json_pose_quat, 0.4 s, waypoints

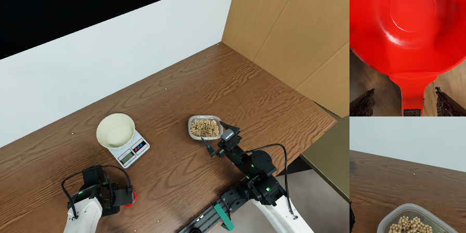R 242 -238 197, 99 9 -7, 10 -97 22, 92. L 267 213 34, 2 6 -100, -93 38 0, 44. Camera 138 9 771, 37 -25 -89, -55 -83 1
{"right": {"position": [0.242, -0.238, 0.197], "rotation": [0.047, 0.721, 0.112, 0.682], "gripper": 0.092}, "left": {"position": [0.267, 0.213, 0.034], "rotation": [0.027, -0.557, 0.830, 0.019], "gripper": 0.044}}

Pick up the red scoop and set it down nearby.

{"left": {"position": [0.261, 0.217, 0.018], "rotation": [0.023, -0.569, 0.821, 0.025]}}
